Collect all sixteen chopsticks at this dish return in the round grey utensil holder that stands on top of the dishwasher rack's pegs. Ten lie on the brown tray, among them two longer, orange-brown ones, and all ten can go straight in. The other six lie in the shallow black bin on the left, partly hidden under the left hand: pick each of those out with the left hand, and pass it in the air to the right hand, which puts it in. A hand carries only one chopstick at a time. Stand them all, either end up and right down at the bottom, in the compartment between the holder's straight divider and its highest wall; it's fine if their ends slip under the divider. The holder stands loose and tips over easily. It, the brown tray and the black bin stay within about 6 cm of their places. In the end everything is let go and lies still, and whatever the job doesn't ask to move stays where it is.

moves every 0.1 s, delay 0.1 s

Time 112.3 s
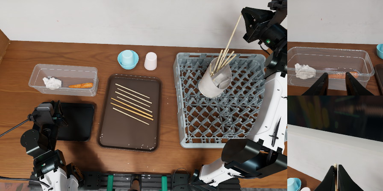C564 R581597374455505589589500545003 L420664325496509600600500504019

R499556494
R501557493
R502554491
R503550489
R502546488
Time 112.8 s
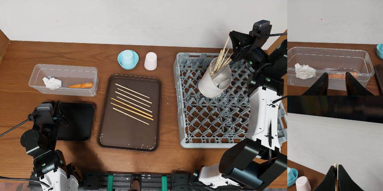C564 R582619373456505589590500544003 L420664325496509600600500504019

R502544488
R500537489
R499532490
R498523492
R499519494
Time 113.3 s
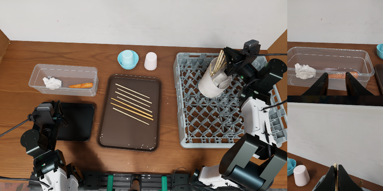C564 R583636370456505590590500544003 L420664325496509600600500504019

R499512495499499501516
R499510497499499501516
R498507497499499501511
R498506498
R499500497
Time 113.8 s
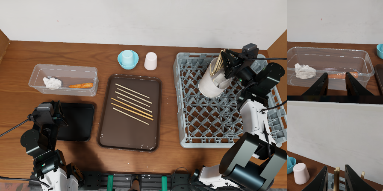C564 R583638369455505589589499545017 L420664325496509600600500504019

R499494496
R501477493
R502457490
R478452482497495491500
R452459475492490483500
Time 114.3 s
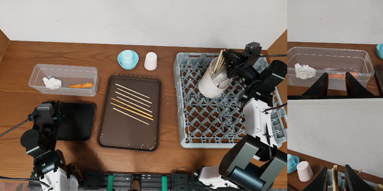C564 R584636367455511589590507544017 L420664325496509600600500504019

R432479473492485475500
R424494478495483469500
R428515483494486469500
R434527486494488471500
R440535489494491474500
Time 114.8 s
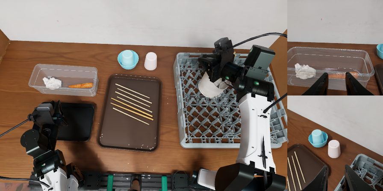C564 R554635356443542571578501563017 L420664325496509600600500504019

R443540490494494477500
R444548489492495480500
R444557487488497482500
R445559488487497482500
R445564490486498482500
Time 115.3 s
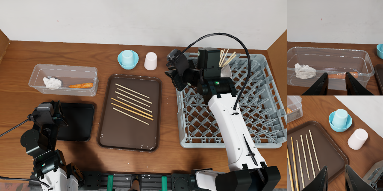C564 R525650350445562556564488576017 L420664325496509600600500504019

R445569490484499482500
R445569489484499482500
R445565489485499483500
R443557492488499484500
R441550493489498485500
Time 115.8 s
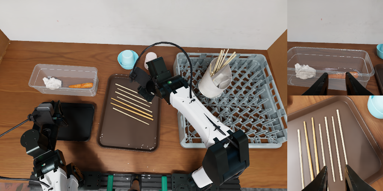C564 R499676344456583535552491585017 L420664325496509600600500504019

R439550492489498485500
R440551492490497485500
R441552492490497485500
R457551493491499487500
R472551495492500489500
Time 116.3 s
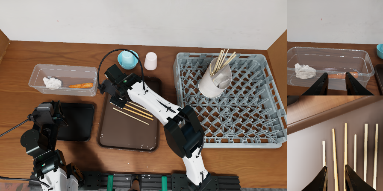C564 R473697339472595516541497591017 L420664325496509600600500504019

R489539497494502491500
R496529499496502494500
R499515500499502496500
R499508500500502498500
R498506500
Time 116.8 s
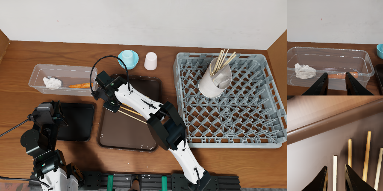C564 R469709337480598509540500592017 L420664325496509600600500504019

R499506500
R499506500
R499506500
R499506501
R499505500
R499503499
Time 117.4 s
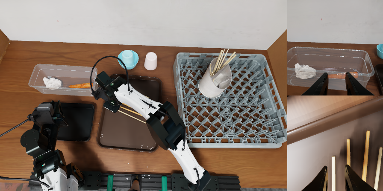C564 R469710338481598509542499591017 L420664325496509600600500504019

hold
hold
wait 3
R500503500499500499500
R500506499
R502512498498499498500
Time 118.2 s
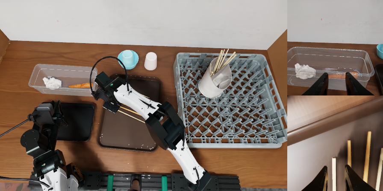C564 R468711338482598509542499591017 L420664325496509600600500504019

R504517496497499497500
R504518496497499496500
R504518496496499496500
R503514496497499497500
R503510497498499498500
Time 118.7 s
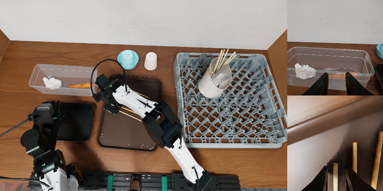C564 R469716337485599506542501591017 L420664325496509600600500504019

R503507497
R503507497
R503507497
R503507497
R503507497
R503507497
R503507497
R503507497
R503506497498500498482
R503506497498500498482
R504506499
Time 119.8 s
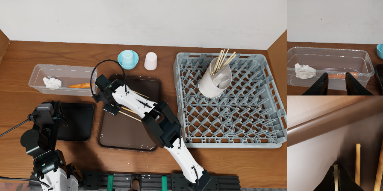C564 R469717337485599506541501591003 L420664325496509600600500504019

R504506499
R504506499
R504506499
R503500500500500499498
R502495500501500500498
R500478502504500503498
R498462504506500506498
R503438508510501510498
R506414513514502514498
R516394519518505519498
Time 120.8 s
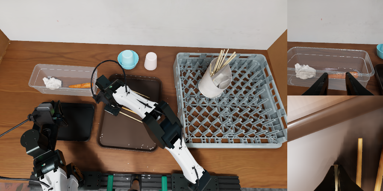C564 R470714336484599506541501591003 L420664325496509600600500504019

R529386525520507521498
R543392524519509519498
R546400521517508518498
R545406516516507518498
R543406513516507519498
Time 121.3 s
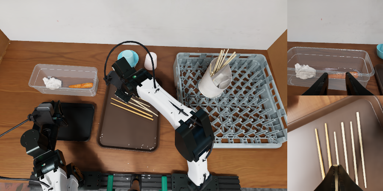C564 R484682346468590529552491585003 L420664325496509600600500504019

R543405511517506519498
R543403510517506519498
R544404508517505519498
R543403507518505519498
R542397507519504520498
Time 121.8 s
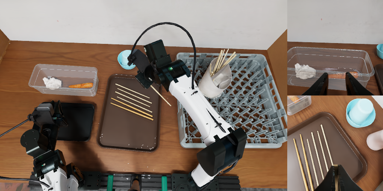C564 R503656354459578548564487576003 L420664325496509600600500504019

R541392504520504520498
R542391502520504520498
R542392499520504520498
R543394497520504519498
R543397495520504519498
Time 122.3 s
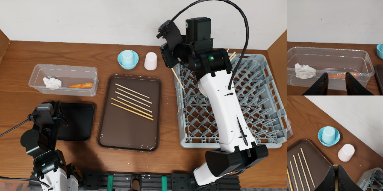C564 R522626364453558567575487564003 L420664325496509600600500504019

R547408496519503519498
R552421498517503519498
R559437501516503519498
R561444500516502519498
R562455495515501518498
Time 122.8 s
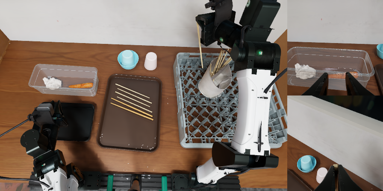C564 R549599372455530584586489551003 L420664325496509600600500504019

R560466493513500517498
R550480491509498515498
R540485489507497514498
R523487488504496511498
R513489487502496509498
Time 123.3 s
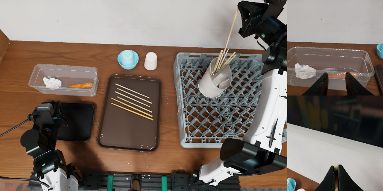C564 R577591376459507591591494542003 L420664325496509600600500504019

R501488487502496506498
R496487486502496504498
R493487486502497503498
R494486486502498501498
R495486486
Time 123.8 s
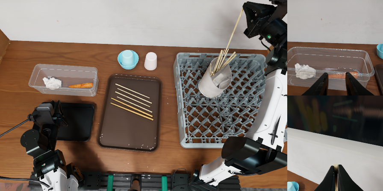C564 R580591376457504590590499543003 L420664325496509600600500504019

R494485485
R495485486
R495485487
R495486488
R495488491
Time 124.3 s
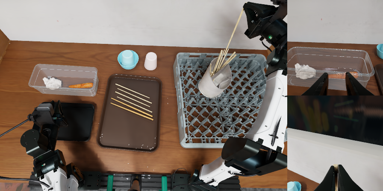C564 R580590375455504589590501545003 L420664325496509600600500504019

R497493495
R500498499
hold
R501501501
R501501502
R501501501
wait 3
R501501501
hold
R501505501
R501510501
R501524501
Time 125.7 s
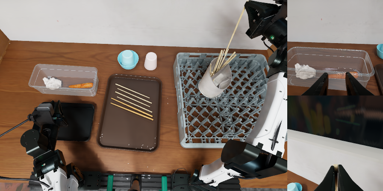C564 R579588373455502589589499545003 L420664325496509600600500504019

R500533500
R499545498
R499552497
R500556495
R502557494
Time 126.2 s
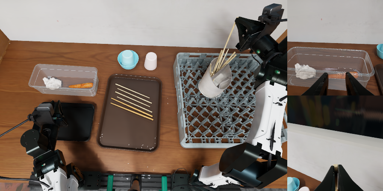C564 R579605373455502589589499545003 L420664325496509600600500504019

R503553492
R503550490
R502546490
R501543490
R500536491
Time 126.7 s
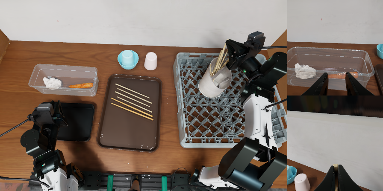C564 R582627371457502590590500543003 L420664325496509600600500504019

R500532492
R499525493
R499522495
R499516497500498500514
R499512499499498500513
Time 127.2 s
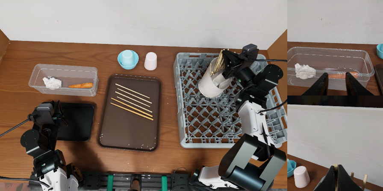C564 R582637368456501590590499544004 L420664325496509600600500504019

R499510500499499500509
R499510500
R499505499
R500499498
R501482496
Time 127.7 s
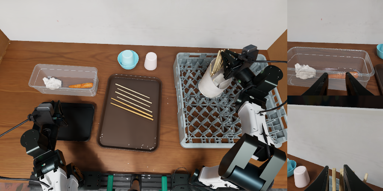C564 R582637368456501590590499544015 L420664325496509600600500504019

R502464493
R481454485498495491500
R458454477494490482500
R436470476494485474500
R425485480497482468500
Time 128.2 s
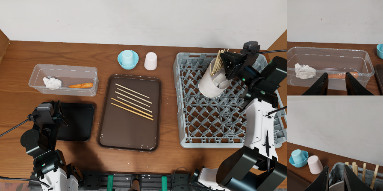C564 R576634362452521585587511547015 L420664325496509600600500504019

R427508487497484468500
R433522493496487469500
R439531499496490472500
R444536502496492475500
R447543505494494478500
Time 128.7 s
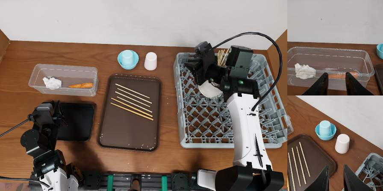C564 R543641355442549565573495568015 L420664325496509600600500504019

R447553506491495480500
R446559506489496481500
R446560504488496481500
R445558504488496481500
R444553506489496482500
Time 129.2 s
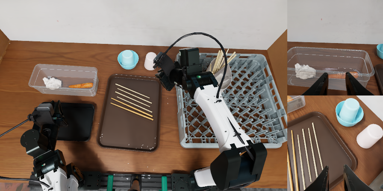C564 R517663354448571548560490579015 L420664325496509600600500504019

R443547507491496484500
R442547506491496484500
R441548506491496484500
R440549506491496485500
R441550505492496486500
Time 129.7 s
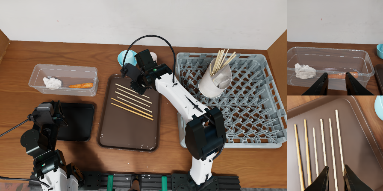C564 R492685354462588528548493588015 L420664325496509600600500504019

R443550505492496486500
R458548503493497488500
R471546503494498490500
R487535501496500493500
R493525503498501496500
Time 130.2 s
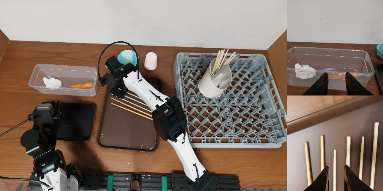C564 R473706353476596511540500592015 L420664325496509600600500504019

R497513502
R496505502
R497504501
R497504501
R497505500
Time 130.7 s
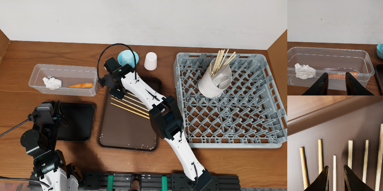C564 R473709354478597510541500591015 L420664325496509600600500504019

R497505501
R499505501
R500505500
R500502500
hold
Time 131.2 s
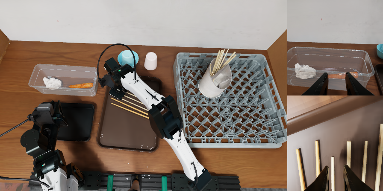C564 R473710354479597511542499591015 L420664325496509600600500504019

hold
R499503499500499499500
R500506499
R500512498498499498500
R501516497497499498500
R501519496497499497500
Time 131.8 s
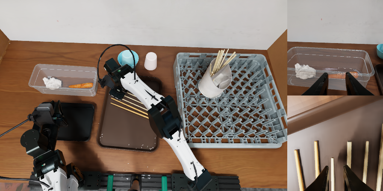C564 R473712354480598510542500591015 L420664325496509600600500504019

R502516496497499498500
R501512497
R501509497499499499500
R501507497
R501507497
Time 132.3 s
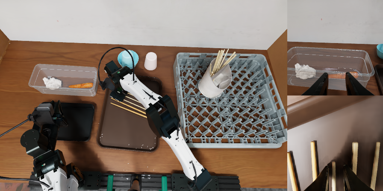C564 R474717354482598507542501591015 L420664325496509600600500504019

R501507497
R501507497
R501507497
R501507497
R501507497
R501507497
R501507497499499499485
R501507497498499499485
R503507497
R503506498
R503506498
R503500499500500499497
R502494500501500500498
R500477502503500502498
R498459504506500505498
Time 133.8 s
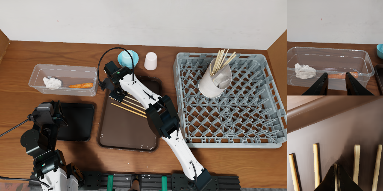C564 R473717354482598507541501591003 L420664325496509600600500504019

R504434507511502509498
R509408510515503513498
R519385514520505518498
R530373519523508522498
R541376516522509522498
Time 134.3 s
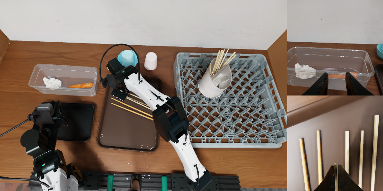C564 R478702354475595517543495590003 L420664325496509600600500504019

R543385511519509521497
R541393506518507520498
R540395503518507521498
R541393502518506521498
R542390500519506521498
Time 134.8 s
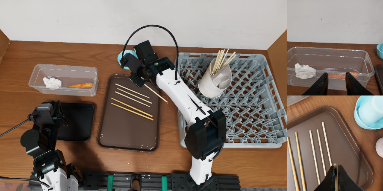C564 R496669360461583541558487581003 L420664325496509600600500504019

R541390499519506521497
R541390497520506521498
R541387497521506522497
R541381496522506522498
R541377493523506522498
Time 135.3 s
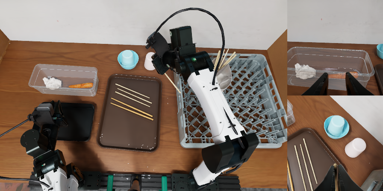C564 R516641365454566559570486570003 L420664325496509600600500504019

R542377489523505522498
R547385486523505522498
R552392484523505522498
R559404484523504521498
R563413482522503520498
